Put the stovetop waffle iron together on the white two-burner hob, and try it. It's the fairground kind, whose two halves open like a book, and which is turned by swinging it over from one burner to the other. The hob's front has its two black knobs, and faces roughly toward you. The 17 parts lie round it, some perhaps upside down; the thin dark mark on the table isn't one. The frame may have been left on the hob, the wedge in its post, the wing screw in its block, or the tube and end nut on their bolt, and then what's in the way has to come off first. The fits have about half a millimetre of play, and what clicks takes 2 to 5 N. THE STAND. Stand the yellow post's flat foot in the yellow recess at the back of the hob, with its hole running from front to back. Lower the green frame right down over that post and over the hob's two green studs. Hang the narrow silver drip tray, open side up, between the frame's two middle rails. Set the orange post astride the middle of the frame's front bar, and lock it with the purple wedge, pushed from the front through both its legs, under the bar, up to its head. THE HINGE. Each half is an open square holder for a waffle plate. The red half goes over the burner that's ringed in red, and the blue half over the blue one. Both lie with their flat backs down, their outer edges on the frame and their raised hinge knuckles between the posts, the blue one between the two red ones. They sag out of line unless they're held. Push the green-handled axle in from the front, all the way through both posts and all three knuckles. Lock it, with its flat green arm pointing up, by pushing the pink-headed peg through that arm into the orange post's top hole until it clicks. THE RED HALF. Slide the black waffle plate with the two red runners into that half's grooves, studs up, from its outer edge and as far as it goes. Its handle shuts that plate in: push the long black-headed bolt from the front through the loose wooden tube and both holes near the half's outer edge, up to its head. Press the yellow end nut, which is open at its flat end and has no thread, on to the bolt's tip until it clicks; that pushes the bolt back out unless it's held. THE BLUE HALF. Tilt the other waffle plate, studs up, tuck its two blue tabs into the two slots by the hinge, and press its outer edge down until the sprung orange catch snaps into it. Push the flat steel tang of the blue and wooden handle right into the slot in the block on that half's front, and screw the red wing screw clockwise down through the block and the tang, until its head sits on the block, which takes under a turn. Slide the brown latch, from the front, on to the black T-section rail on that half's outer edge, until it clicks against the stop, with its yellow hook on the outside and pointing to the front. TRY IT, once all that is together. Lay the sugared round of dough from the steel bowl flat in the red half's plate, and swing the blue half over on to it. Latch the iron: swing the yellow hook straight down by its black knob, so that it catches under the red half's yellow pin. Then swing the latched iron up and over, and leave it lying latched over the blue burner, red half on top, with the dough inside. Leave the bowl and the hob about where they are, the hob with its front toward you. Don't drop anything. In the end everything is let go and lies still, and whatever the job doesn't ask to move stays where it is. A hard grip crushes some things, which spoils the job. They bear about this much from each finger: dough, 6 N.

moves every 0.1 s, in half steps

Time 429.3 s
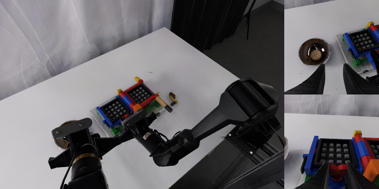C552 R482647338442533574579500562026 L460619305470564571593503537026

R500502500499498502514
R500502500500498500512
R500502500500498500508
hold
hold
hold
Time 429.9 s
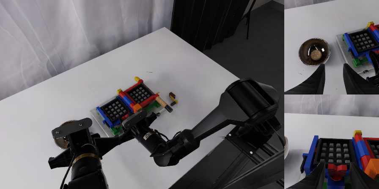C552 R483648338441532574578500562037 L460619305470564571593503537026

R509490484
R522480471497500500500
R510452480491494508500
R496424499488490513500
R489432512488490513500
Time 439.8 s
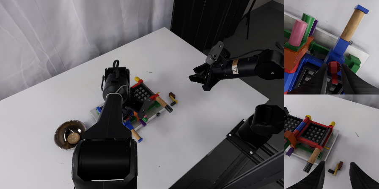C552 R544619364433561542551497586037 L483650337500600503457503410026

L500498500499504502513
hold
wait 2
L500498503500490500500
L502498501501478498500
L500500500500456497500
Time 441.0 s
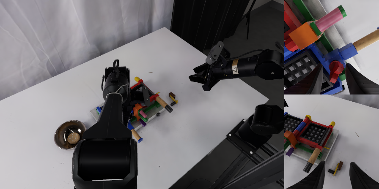C552 R544619364433561542551497586037 L483649338500600503519503402033

L500500497499390494500
L500500497499390494500
L500500497499392494500
L501500496499392494500
L501500496499392494500
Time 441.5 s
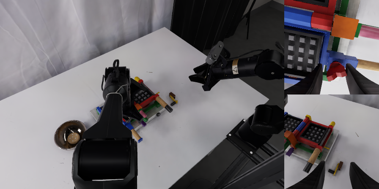C552 R544619364433561542551497586037 L483649338500600503576502435033

L501500496499392494500
L501500496499392494500
L501500496499392494500
L502500494499392494500
L502500494500392493500
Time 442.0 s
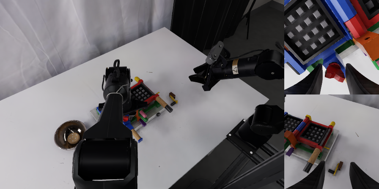C552 R544619364433561542551497586037 L484649338500600503599499511033

L501500496500392493500
L500502493498394493500
L500500493498402493500
L500500493499410494500
L501500496499424494500
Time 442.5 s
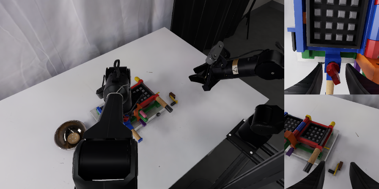C552 R544619364433561542551497586037 L483650338500600504570497571033

L501500496498434496500
L502500494498448496500
L501500496500458497500
L501500496500474497476
L501500496498486499476
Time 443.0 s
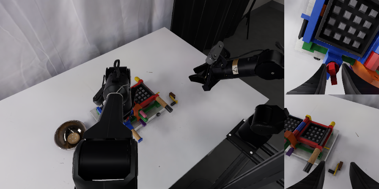C552 R544619364433561542551497586037 L483650338500600504546497588016

L501500496498492499488
L501500496
hold
hold
L500500497500510500500
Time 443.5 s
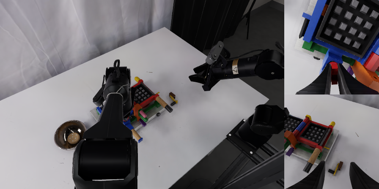C552 R544619364433561542551497586037 L483650338500600504545497589009

L501500498499522502500
L501500498499546502500
L501500496499562504500
L500500497499582504500
L500500497499594504500
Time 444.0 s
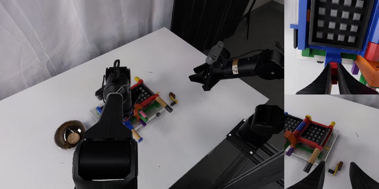C552 R544619364433561542551497586037 L483650338500600504573497568009

L501500496499604504500
L500500497499606504500
L500500497498608506500
L501500496498608506500
L501500496499608504500
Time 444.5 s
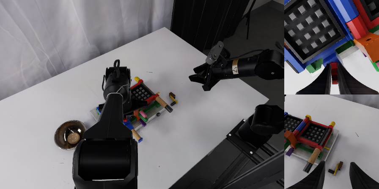C552 R544619364433561542551497586037 L484650338500600503600500501009

L498500496499608504500
L498500496499574504500
L501500496499538502500
L501500496500512500500
hold
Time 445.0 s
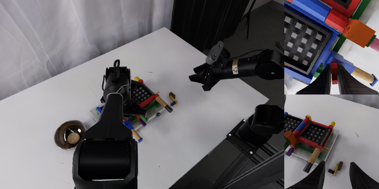C552 R544619364433561542551497586037 L484650338500600503593501463009

hold
L500500497
hold
hold
L501498498499534502500
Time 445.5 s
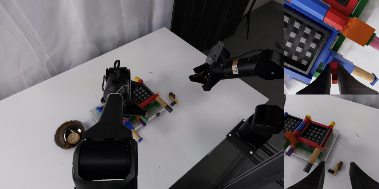C552 R544619364433561542551497586037 L484650337500600503592501460009

L501498498499568504500
L500498500501594506500
L499498502501604506500
L499498502501606506500
L500498500501606506500
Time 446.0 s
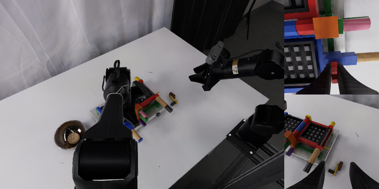C552 R544619364433561542551497586037 L484650337500600503550502413009

L499498502501604506500
L499498502501604506500
L500498503501594506500
L500498503501586506500
L499498502500572503500
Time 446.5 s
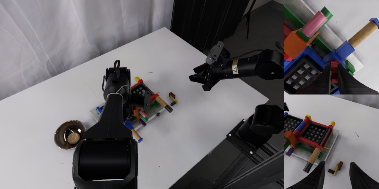C552 R544619364433561542551497586037 L484650337500600503485503401009

L498498503500564503500
L498498503500550503500
L499498504500540503500
L499498504502522501525
L499498504502512501525
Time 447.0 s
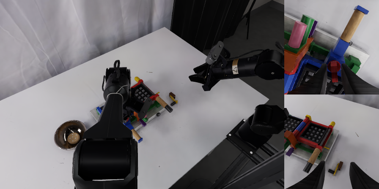C552 R544619364433561542551497586037 L484650337500600503456502410027

L499498504500504500513
L499498504
L499498504
L499498504
L500498503500488500500
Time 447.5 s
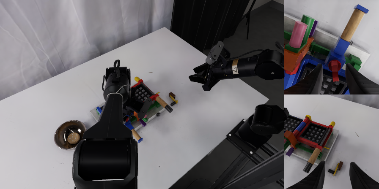C552 R544619364433561542551497586037 L484650337500600503455503411033

L499498502501476498500
L500500500500454497500
L500500500500438497500
L500500500499418494500
L500500500499404494500
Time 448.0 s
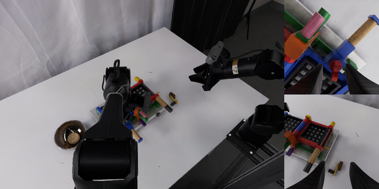C552 R544619364433561542551497586037 L484650338500600503490503401033

L500500500499396494500
L498500499499392494500
L500500497499392494500
L500500497499392494500
L500502497499390494500
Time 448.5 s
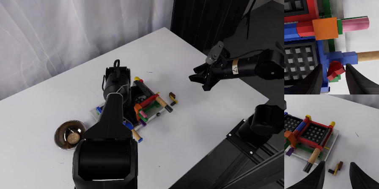C552 R544619364433561542551497586037 L484650338500600503553503415033

L500502497499390494500
L500500497499392494500
L500500497499392494500
L500502497499392494500
L501502496499392494500
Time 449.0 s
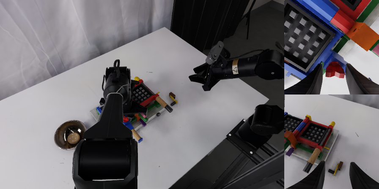C552 R544619364433561542551497586037 L484649338500600503597501474033

L501502496499392494500
L501502496499392494500
L501502496499394494500
L501502496499394494500
L501502496499402494500
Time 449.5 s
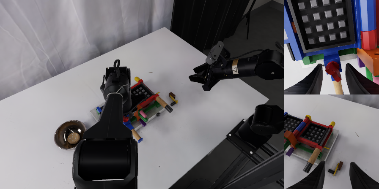C552 R544619364433561542551497586037 L483649338500600504585498552033

L500502497499410494500
L500502497498424496500
L502500497500434497500
L502500497500448497500
L501502498500458497500
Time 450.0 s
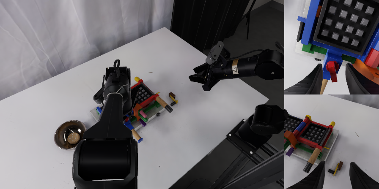C552 R544619364433561542551497586037 L483649338500600503552497586033

L500500497498476499476
L500500497500486500476
L501500498500494500488
hold
hold
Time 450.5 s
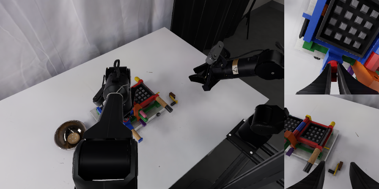C552 R544619364433561542551497586037 L483650338500600503545497589009

hold
L501500498500510500500
L501500498499522502500
L501500498500542503500
L501500498500556503500
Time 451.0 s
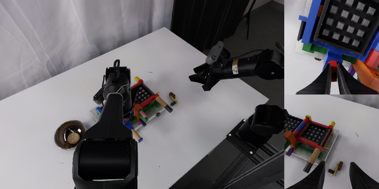C552 R544619364433561542551497586037 L483650338500600503555497583009

L501502498499574504500
L501500498499586504500
L501500498499586504500
L501500498499582504500
L500500497499570504500
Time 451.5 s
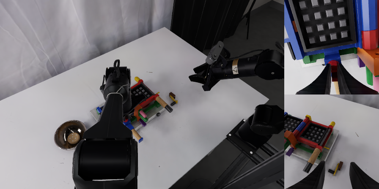C552 R544619364433561542551497586037 L484650338500600503588498547009

L500502497500562503500
L500500500500550503500
L500500500500542503500
L501500498499528502500
L501500498502518501500
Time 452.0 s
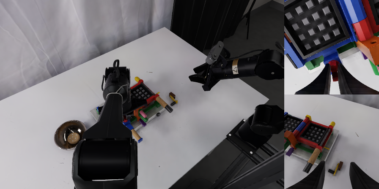C552 R544619364433561542551497586037 L483650337500600503598499520010

L500500500502512501500
L502502501500510500500
L501502498500510500500
L501500498500510500500
L501500498500508500500
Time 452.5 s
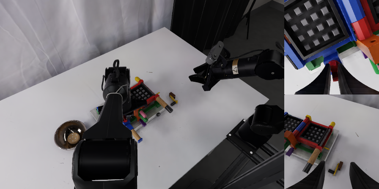C552 R544619364433561542551497586037 L483650337500600503599499517010

hold
hold
hold
hold
hold
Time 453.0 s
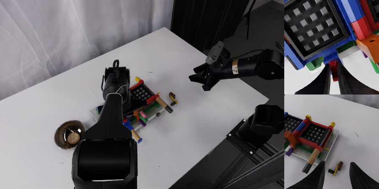C552 R544619364433561542551497586037 L483650337500600503599499515011

L503500500500492500500
L502500501500484500500
L502500501501474498500
L502500501501466498500
L502500501501466498500
L500502500498468499500
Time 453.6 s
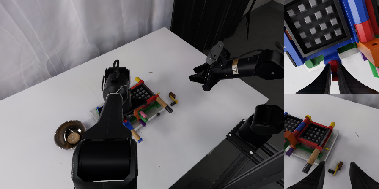C552 R544619364433561542551497586037 L483650337500600503596499526009

R491514508490504493500 L500500500498476499515
R482526517482508484500 L500500500500484500516
R475544524474512475500 L499480502506488499508
R475564526467514468500 L496460502510488500500
R480572527464516465500 L485442496517488500500
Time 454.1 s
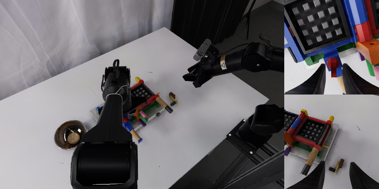C552 R540624368442573537555501584037 L484646337500600506595498530024

R482574527463518462500 L476432492524488501500
R485576524464518465500 L461434478530490503500
R487572520467518468500 L448438473536490505500
R494560515472514474500 L451450478534490505500
R496562512472514474500 L451452476535490506500
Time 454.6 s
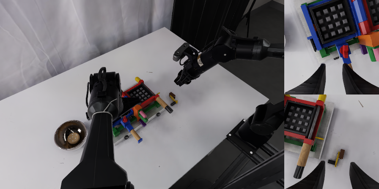C552 R535636373462589526563504577037 L477634330498597524595495531024

R496566512472516471500 L450450470538490509500
R498558509476514475500 L458460476534490508500
R501564508473516472500 L457458470536490509500
R503572510472516471500 L453456462538490513500
R505560506476514475500 L462464471532490511500
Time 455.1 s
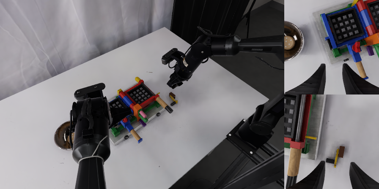C552 R533647377479597515570504571037 L470627321491589544595495531024

R508566506473516472500 L462464467535490514500
R509568504473516472500 L460466463536490515500
R509560502476514475500 L464472468530492513500
R512552497481512478500 L469474472528492513500
R512542497483512482500 L474476475526492512500
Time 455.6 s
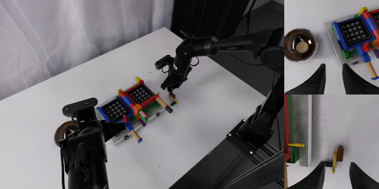C552 R533657378494600505576502565037 L465623312482579559595499531024

R512538497485510484500 L476478475527490510500
R512532497485510484500 L477480480523490510500
R513524492487508488500 L483482490518490506500
R513516492489506492500 L483482492516492505500
R513512492492504494500 L483484492516492505500
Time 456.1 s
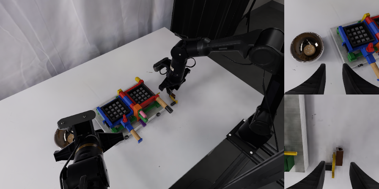C552 R533661379499600500578501563037 L463622307476571566594502533024

R510510493494504495500 L483484492516492505500
R510510493494502495500 L486484492515492504500
R510510493494502495500 L486484492515492504500
R510508493494502495500 L488486493515492504500
R506506495 L488486499512492501500
